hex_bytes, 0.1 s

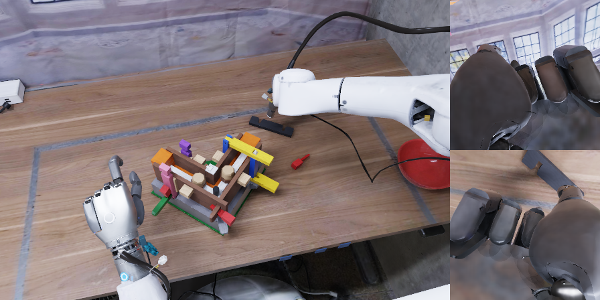R 145 793 684, -1 100 0, -41 0 -91, 38, tips -34 -134 248, -32 -182 251, -8 -135 151, 11 -139 143, 32 -146 135. L -208 644 389, -10 36 93, -56 -79 24, 25, tips -21 150 239, -20 182 240, 0 141 147, 18 144 139, 35 150 128. Camera 883, 0 83 56, 100 0 0

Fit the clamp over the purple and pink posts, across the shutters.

806804819800800800926800800800800800800800800800800800800800800800800800800800800800BED800800800800800800800800800800800800800800800
